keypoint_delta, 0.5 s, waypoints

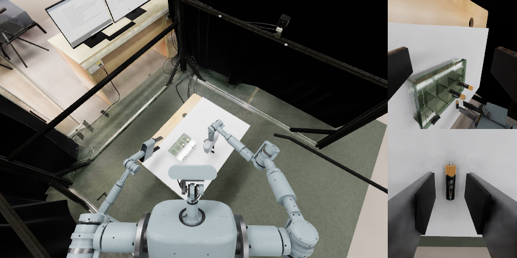R 125 1307 489, 7 100 -5, 56 0 83, 32. L -261 1220 506, 46 59 66, 34 -81 47, 87. Camera 1350, -1 89 45, 100 1 0

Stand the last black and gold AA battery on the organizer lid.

R507528499502501504498501496 L500500500502497502499504498
